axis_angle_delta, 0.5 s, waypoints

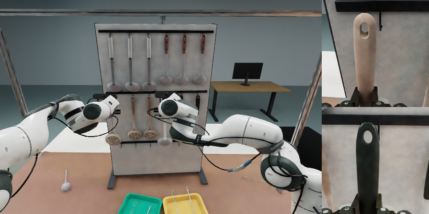R 610 -11 619, 91 5 -42, 6 -100 1, 24. L 591 309 610, 91 6 -41, 6 -100 -1, 20. Camera -394 -2 1057, 92 1 -38, 2 -100 0

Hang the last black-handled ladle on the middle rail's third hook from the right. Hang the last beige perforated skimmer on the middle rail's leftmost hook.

right position: 1.1 0.8 -0.4; rotation: 0.12 0.49 0.86 0.5; gripper: 0.0
left position: 0.5 -0.1 0.7; rotation: -0.45 -0.86 0.24 1.0; gripper: 0.0
